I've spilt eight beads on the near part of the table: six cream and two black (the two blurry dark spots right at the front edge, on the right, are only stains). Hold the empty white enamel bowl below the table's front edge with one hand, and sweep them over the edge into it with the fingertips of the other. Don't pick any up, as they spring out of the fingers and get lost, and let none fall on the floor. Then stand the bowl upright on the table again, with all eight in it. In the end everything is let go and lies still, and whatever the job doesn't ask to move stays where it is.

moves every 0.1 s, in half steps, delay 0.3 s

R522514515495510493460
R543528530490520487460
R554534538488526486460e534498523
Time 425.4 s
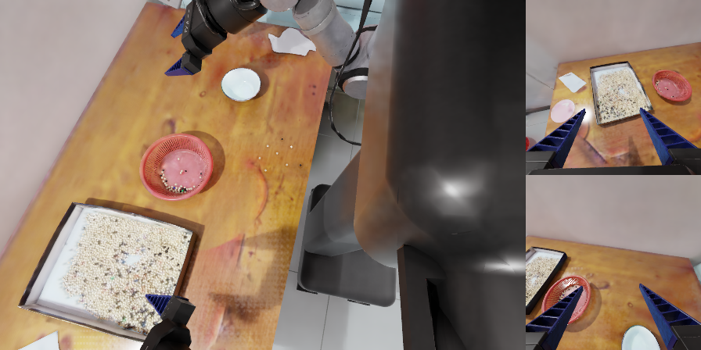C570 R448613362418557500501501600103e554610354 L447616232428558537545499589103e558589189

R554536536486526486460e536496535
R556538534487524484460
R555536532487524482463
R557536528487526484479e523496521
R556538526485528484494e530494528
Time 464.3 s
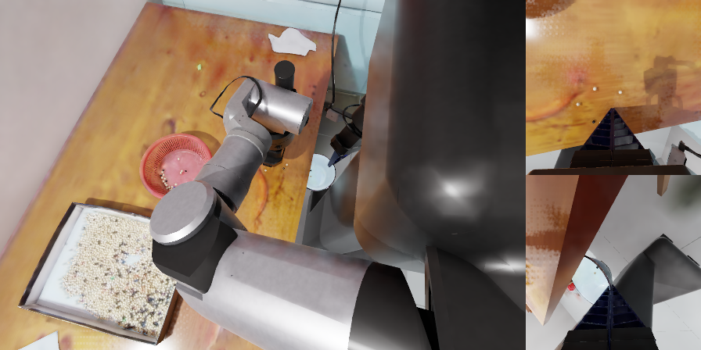C570 R548687326457587476577549541003e616575366 L511670330504599515528484595002e484580261

L527500492
L533500491
L527500494
L525500492
L529500492499500496500
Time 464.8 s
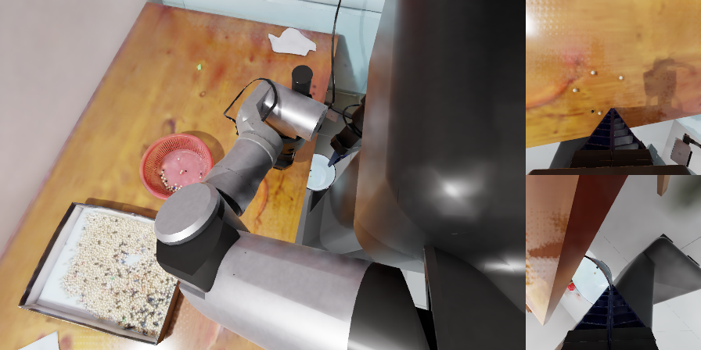C570 R548687326457587476577549541003e616575366 L516670328504599515528484595002e485581261

L535500491499502494500e511518492
L525500494e509516493
L526498496499500494500
L527498494499500494500
L533498491501500492500
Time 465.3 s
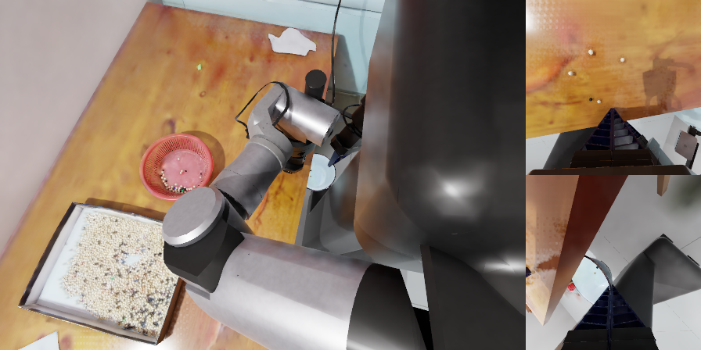C570 R548687326457587476577549541003e616575366 L523671326507599514528484595002e486584260

L525500494
L523500494499500496500
L527500494499500494500
L533500491499502492500
L523500493
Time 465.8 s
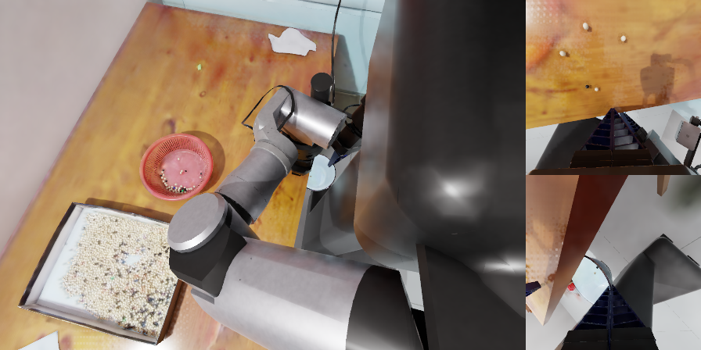C570 R548687326457587476577549541003e616575366 L529670324511598514527483595002e487586259

L498486502
L475472510
L463478510500498502500e493494493
L466492505499496504500e497500494
L474500502498494502500
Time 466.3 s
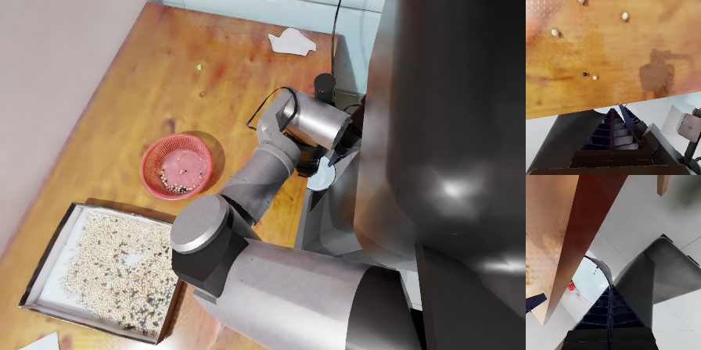C570 R548687326457587476577549541003e616575366 L532669323515598513527483595002e488586259

L470500504498494502500
L468500503497494505500
L468500503497494505500
L470500502498494502500
L478498503
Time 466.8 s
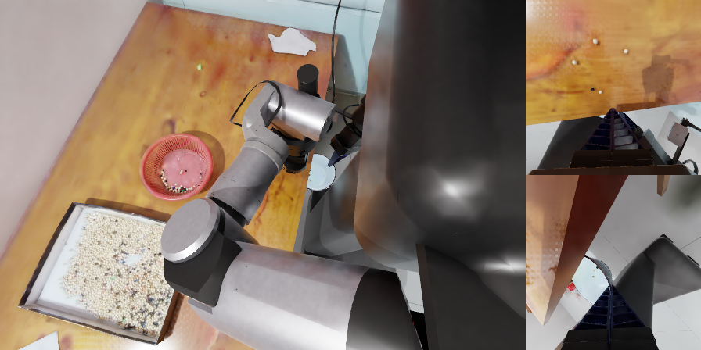C570 R548687326457587476577549541003e616575366 L524667324512598513523485596002e486585258

L478498503498496502500
L474498504499496504500
L470500502497494505500
L470500502496494503500
L470500504498494502500
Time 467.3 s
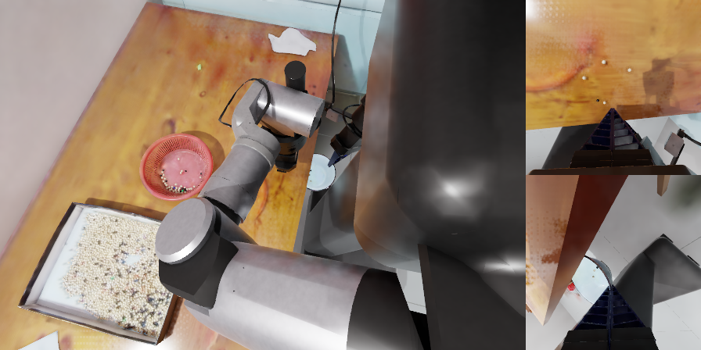C570 R548687326457587476577549541003e616575366 L518667325510599511520487597002e485584258

L470498504499494504500
L468498503497494505500
L476498502
L480500503498498502500
L476500504498496502500
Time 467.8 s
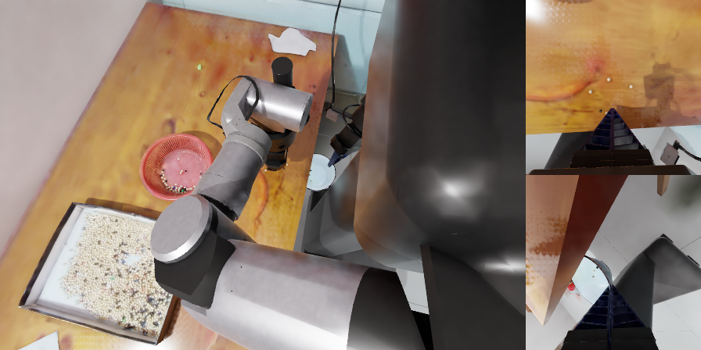C570 R548687326457587476577549541003e616575366 L510667325506599509514490598002e484582259

L472498504498494502500
L474498504498496502500
L476498502499496504500
L478500501
L480500503498496502500
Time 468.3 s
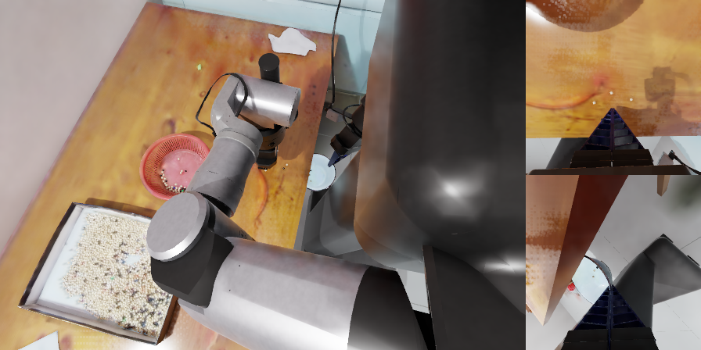C570 R548687326457587476577549541003e616575366 L503668326504600508510492599002e483581259

L482500503
L486498504498498502500
L488498502e495488509
L492498503498498500500e495488507
L486478502
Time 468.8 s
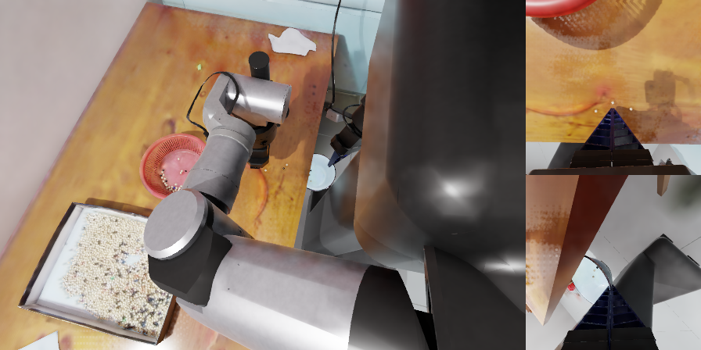C570 R548687326457587476577549541003e616575366 L499668326501600507507493600002e483580260

L484458502
L486468502
L496488501
hold
hold
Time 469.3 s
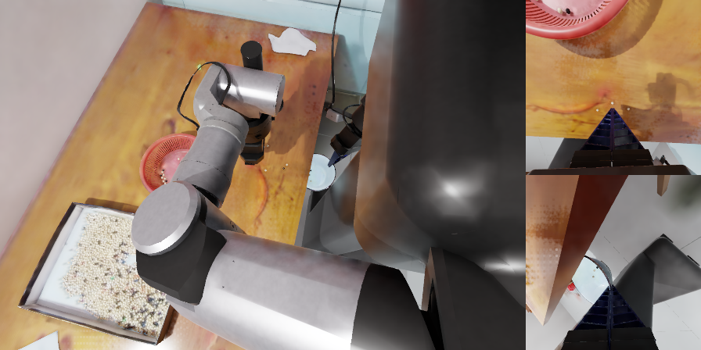C570 R548687326457587476577549541003e616575366 L495663326501600505506495600002e481576261

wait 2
L496510501
L490522501
L490530501
L492530501
L494522501
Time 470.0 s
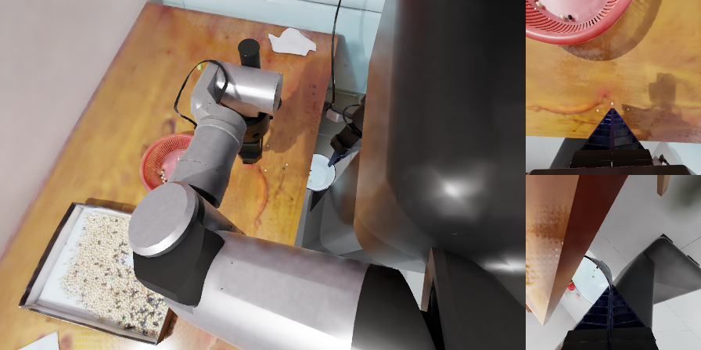C570 R548687326457587476577549541003e616575366 L494663326500600505506495600002e481576261

L500520500
L504524501
L510518501
L512508498
L520502499
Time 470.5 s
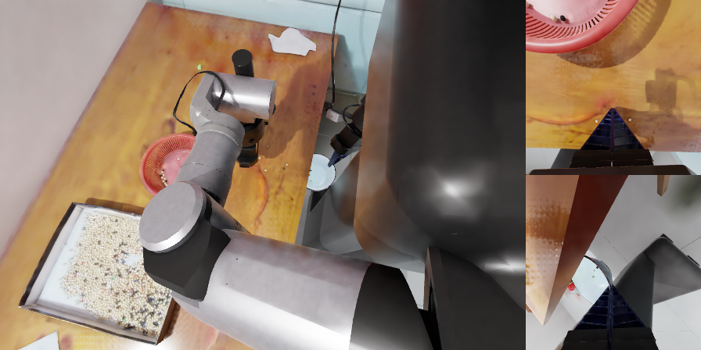C570 R548687326457587476577549541003e616575366 L492669327500600505506495600002e483578261

L530502498
L532502497
L532502499
L532500499502502500500
L534500497
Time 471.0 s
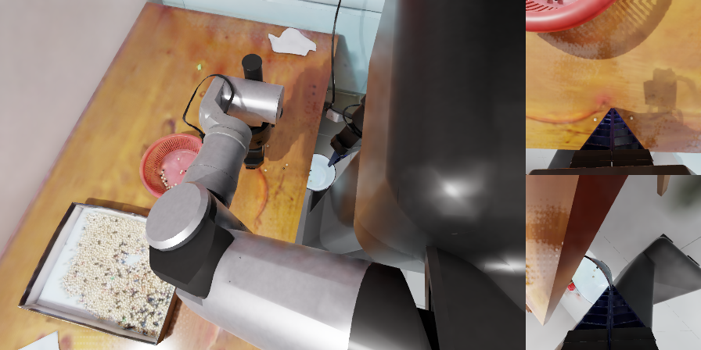C570 R548687326457587476577549541003e616575366 L496670326500600505505495600002e484580261

L526502496
L524502496
L530502498
L536502499
L526502498502500500500
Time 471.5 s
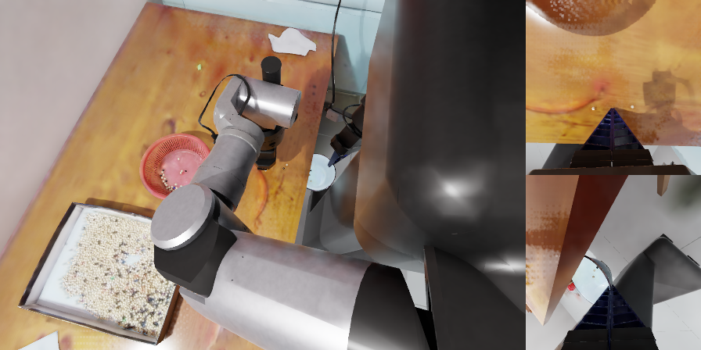C570 R548687326457587476577549541003e616575366 L503670326500600506506494600002e484581261

L526502498
L530502498504500499500
L534500497
L526500498
L524502498504502499500
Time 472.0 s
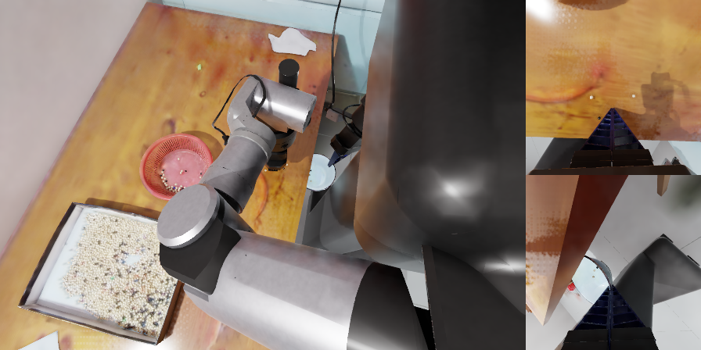C570 R548687326457587476577549541003e616575366 L509670326500600508505492600002e485582261

L530502498
L536502497504500499500
L526500498
L528500498501502496500
L530502498501502494500
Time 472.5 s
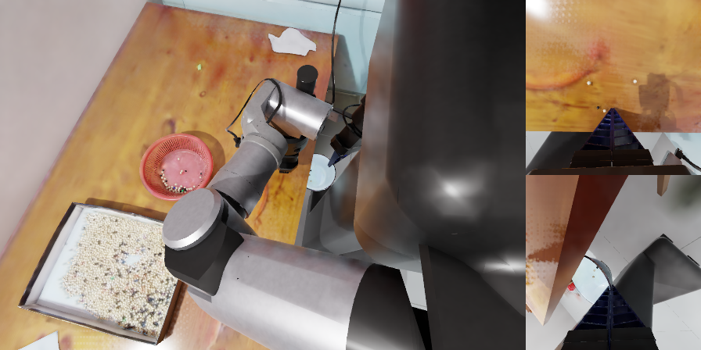C570 R548687326457587476577549541003e616575366 L516670325500599511506489599002e486584260

L534502499503502493500
L528500500503500495500
L526500500501500494500
L530500500501500492500
L534500499502500490500
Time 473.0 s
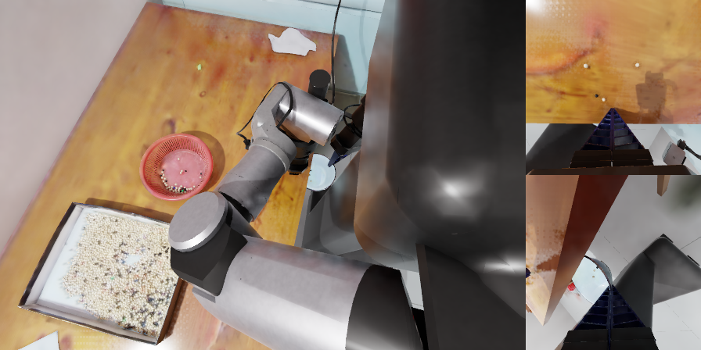C570 R548687326457587476577549541003e616575366 L522670325503599513506487599002e488586260

L528500500503500491500
L526502498501500494500
L530500498501500492500
L534500499502500490500
L526500500503500493500
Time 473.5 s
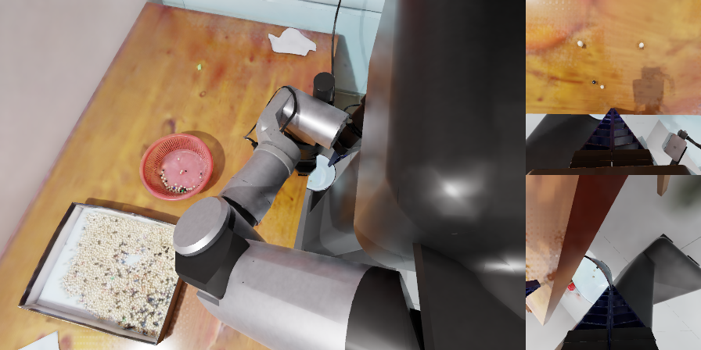C570 R548687326457587476577549541003e616575366 L529670325510599514505486599002e489588259

L496488501
L474474502
L463480508500504502500
L470494513502506502500
L472502512503506504500e498498500
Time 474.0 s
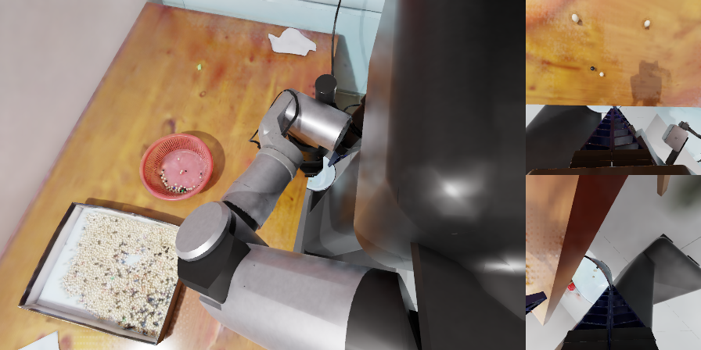C570 R548687326457587476577549541003e616575366 L532669324515598515504484599002e489588258

L472500512503506504500
L477500509
L475500512502504502500
L473502512503506504500
L472502512503506504500
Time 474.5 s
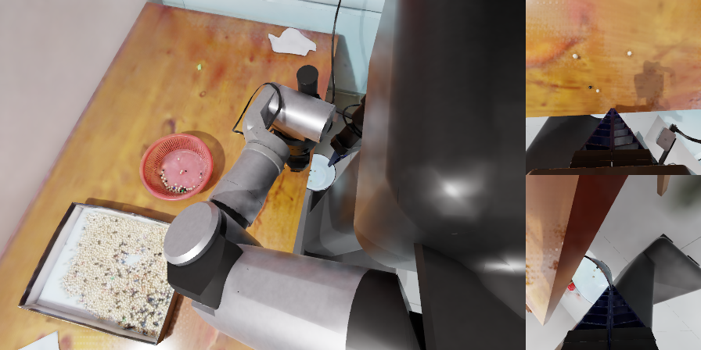C570 R548687326457587476577549541003e616575366 L525667327513598515509483598002e487586257

L472500512503506504500
L475500512502504502500
L475500512502504502500
L473500512503506504500
L472500514503506504500
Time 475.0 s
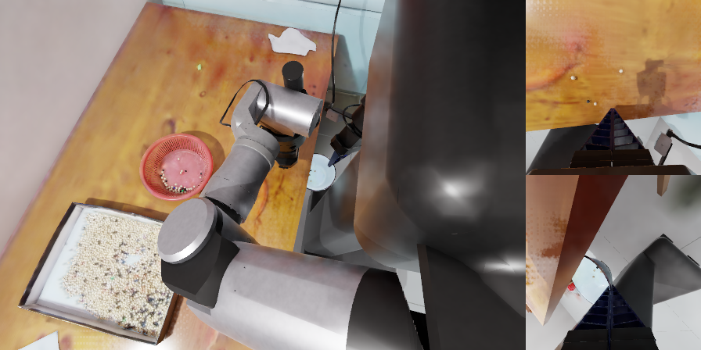C570 R548687326457587476577549541003e616575366 L518668329512598517515482597002e485584258

L472500514503506504500
L477500511503506504500
L479500511504506501500
L476500514504506501500
L470500513503506504500
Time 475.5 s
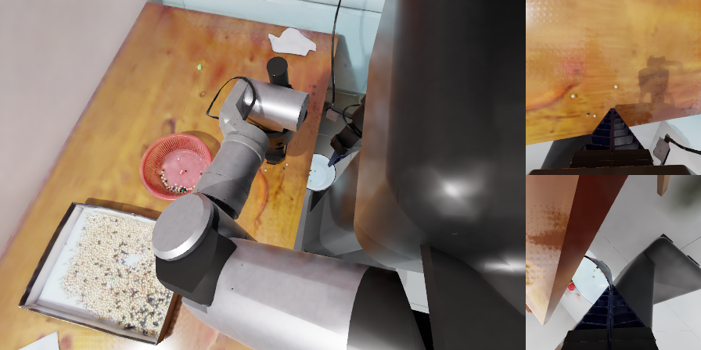C570 R548687326457587476577549541003e616575366 L512668332510598518520481596002e484582259

L472500514503506504500
L478500513
L477500511502504502500
L476500514503506504500
L474500514503506504500
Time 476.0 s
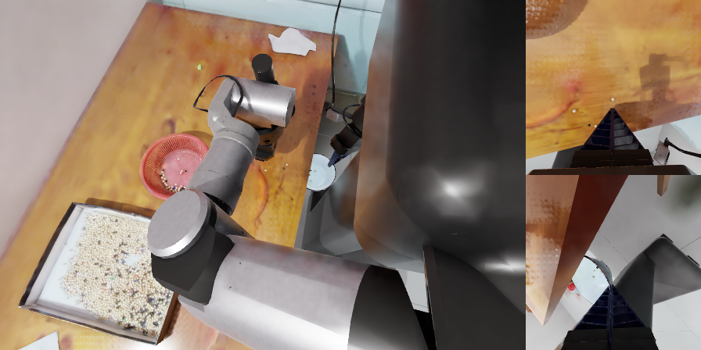C570 R548687326457587476577549541003e616575366 L505668334509598519526479594002e484581260

L474500514503506504500
L477500511502506502500
L491510509
L499520504
L508516499
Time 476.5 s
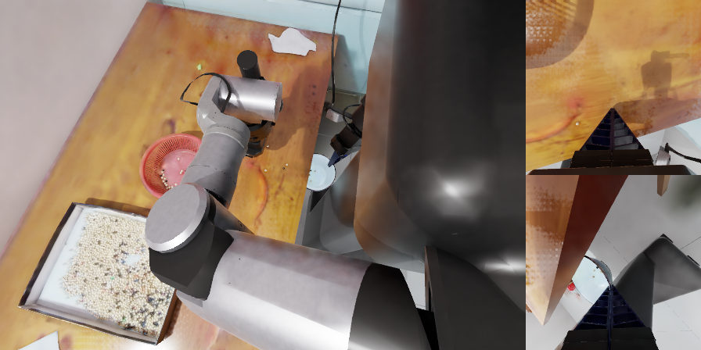C570 R548687326457587476577549541003e616575366 L499668337507598520532478592002e483580261

L512506496
L521500495
L529502490498500500500
L528504488e498496502
L529502490e499496504
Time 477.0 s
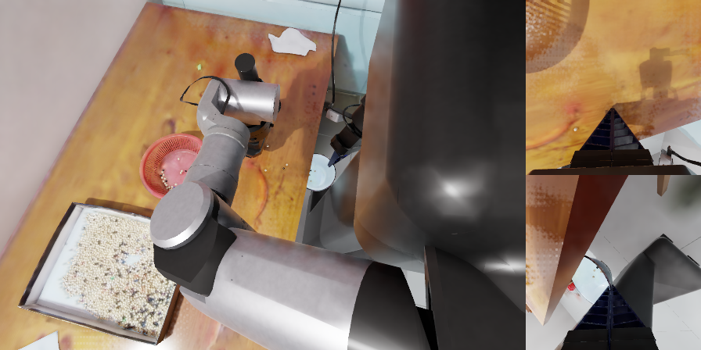C570 R548687326457587476577549541003e616575366 L500670338508597521532478592002e484580262

L529500492498502502500
L529500492
L521500495
L519500493
L525502490498500500500
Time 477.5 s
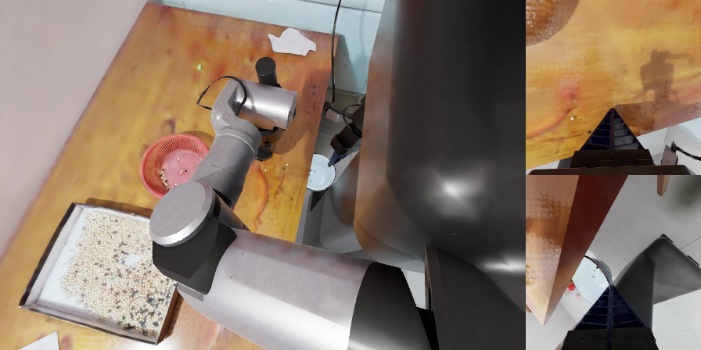C570 R548687326457587476577549541003e616575366 L506670335507598519532479592002e484580262

L530502487
L523502493
L523502493
L525502492
L533502491
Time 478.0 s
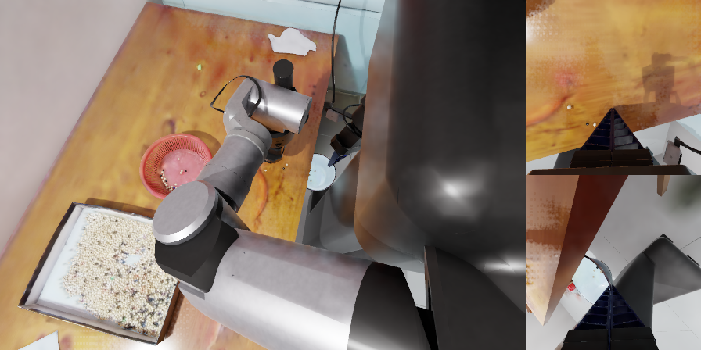C570 R548687326457587476577549541003e616575366 L511670333506598519532480593002e485581262

L523502494
L523500493
L525500490
L531502489502502498500
L521502493
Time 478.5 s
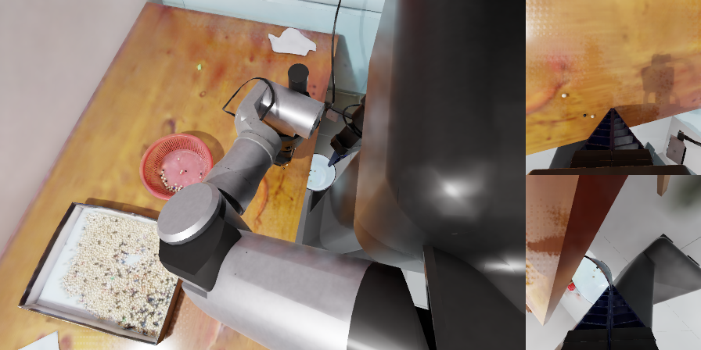C570 R548687326457587476577549541003e616575366 L517670331506598519532480593002e485582261

L521502493
L525500492499500496500
L533502489497500494500
L521502493e509516495
L523500493499500496500e509516493
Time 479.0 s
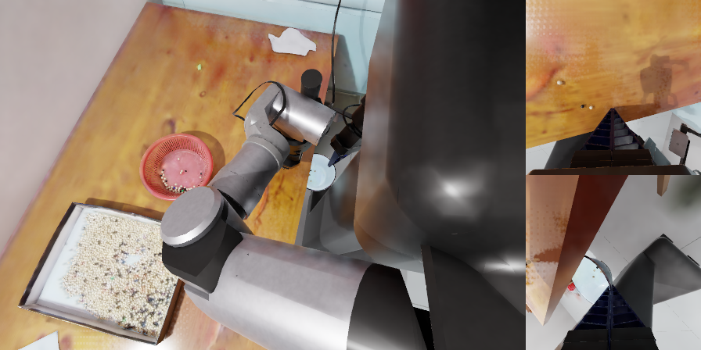C570 R548687326457587476577549541003e616575366 L522670329507598519532479592002e486583260

L527498492499500494500
L529500490
L519502493
L523502494499502496500
L527500492499500494500
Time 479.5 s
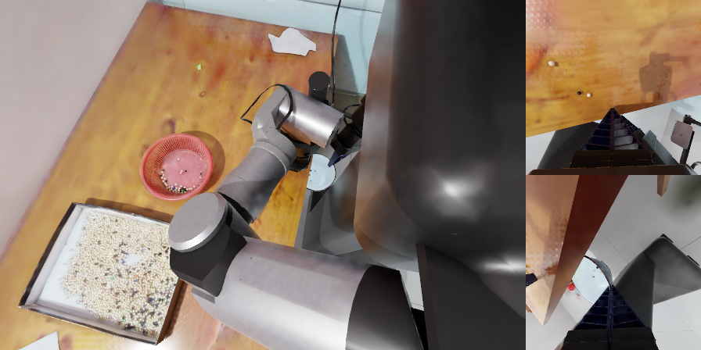C570 R548687326457587476577549541003e616575366 L528670327511598518531479593002e487586260

L533500489499500494500
L521500493
L494488503
L473474510
L464480505496496503500
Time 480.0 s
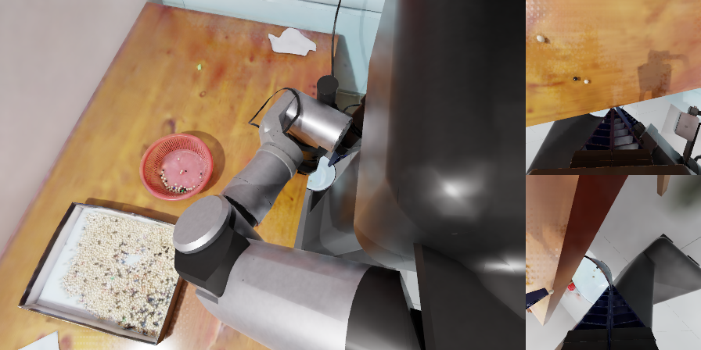C570 R548687326457587476577549541003e616575366 L533670325514597517531479593002e488587259

L469494495493490505500e499500496
L472502490493488505500e503506495
L476502489493488505500
L483502492494492503500
L481500495496492503500
